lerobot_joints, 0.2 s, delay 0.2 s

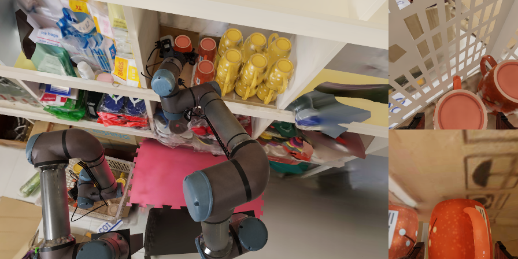R joints 103 -66 94 -174 -119 19, 749 -112 56, 82 -32 -48, 37 93 1, 87. L joints 92 -10 122 -188 -66 57, 292 534 -657, -25 39 -89, 84 54 0, 87. Camera 71 -15 937, 33 -10 -94, -14 -99 6
{"right_j1.pos": 102.5, "right_j2.pos": -66.1, "right_j3.pos": 93.8, "right_j4.pos": -174.0, "right_j5.pos": -119.3, "right_j6.pos": 19.4, "right_grip.pos": 99, "left_j1.pos": 92.4, "left_j2.pos": -9.9, "left_j3.pos": 122.4, "left_j4.pos": -187.6, "left_j5.pos": -65.7, "left_j6.pos": 57.4, "left_grip.pos": 100}

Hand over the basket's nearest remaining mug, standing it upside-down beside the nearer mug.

{"right_j1.pos": 102.5, "right_j2.pos": -66.1, "right_j3.pos": 93.8, "right_j4.pos": -174.0, "right_j5.pos": -119.3, "right_j6.pos": 19.4, "right_grip.pos": 100, "left_j1.pos": 93.1, "left_j2.pos": -8.4, "left_j3.pos": 121.3, "left_j4.pos": -188.4, "left_j5.pos": -65.5, "left_j6.pos": 58.1, "left_grip.pos": 54}
